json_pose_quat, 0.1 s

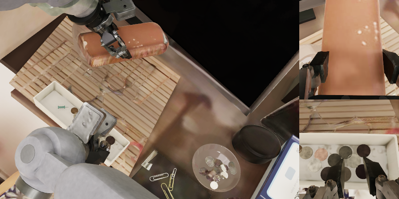R 587 80 25, 60 2 -80, 4 -100 1, 29. L 771 160 123, 50 -34 -80, -56 -83 0, 62. Camera 225 -63 820, 55 12 -83, 52 -82 23
{"right": {"position": [0.587, 0.080, 0.025], "rotation": [0.004, -0.949, -0.022, -0.314], "gripper": 0.029}, "left": {"position": [0.771, 0.160, 0.123], "rotation": [0.093, 0.907, -0.276, 0.303], "gripper": 0.062}}

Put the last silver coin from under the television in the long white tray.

{"right": {"position": [0.585, 0.078, 0.068], "rotation": [0.005, -0.948, -0.022, -0.317], "gripper": 0.030}, "left": {"position": [0.765, 0.131, 0.118], "rotation": [0.094, 0.907, -0.279, 0.302], "gripper": 0.053}}
